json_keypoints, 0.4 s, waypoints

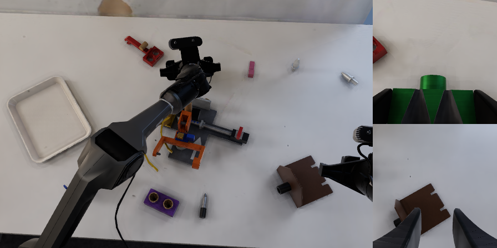R 227 -315 243, 58 -7 -81, -10 -99 2, 30. L 576 29 53, 70 11 -71, 16 -99 0, 78. Camera -1 -14 873, 43 4 -90, 6 -100 -2
{"right": {"points": [157.5, -305.9, 340.7, 229.5, -290.0, 242.8, 224.5, -339.6, 243.7]}, "left": {"points": [492.2, 15.5, 137.8, 583.9, -19.4, 53.2, 568.1, 77.0, 52.8]}}

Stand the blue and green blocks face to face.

{"right": {"points": [153.9, -307.0, 343.7, 228.5, -291.7, 247.7, 223.0, -341.3, 248.5]}, "left": {"points": [491.3, 16.0, 138.8, 580.2, 0.8, 54.6, 571.2, 57.3, 54.3]}}
